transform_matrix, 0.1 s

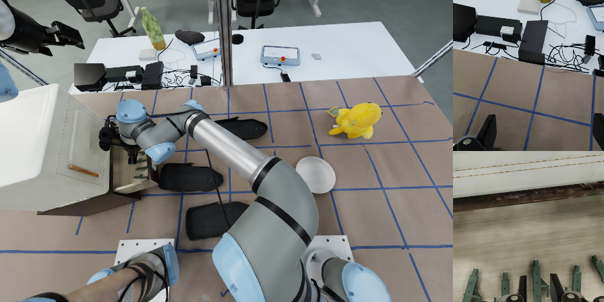R 451 409 177, -8 47 -88, 99 16 0, 24. L 645 439 527, 66 16 -74, 23 -97 0, 88. Camera 181 -22 798, 41 4 -91, -2 -100 -5
right matrix: -0.141 0.987 -0.077 0.451 0.865 0.160 0.475 0.409 0.481 0.000 -0.877 0.177; gripper: 0.024
left matrix: 0.719 0.230 0.656 0.645 0.170 -0.973 0.155 0.439 0.674 0.000 -0.739 0.527; gripper: 0.088

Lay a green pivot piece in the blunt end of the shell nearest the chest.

right matrix: -0.139 0.987 -0.075 0.449 0.865 0.158 0.476 0.425 0.482 0.001 -0.876 0.154
left matrix: 0.720 0.231 0.655 0.645 0.171 -0.973 0.155 0.439 0.673 0.000 -0.740 0.528
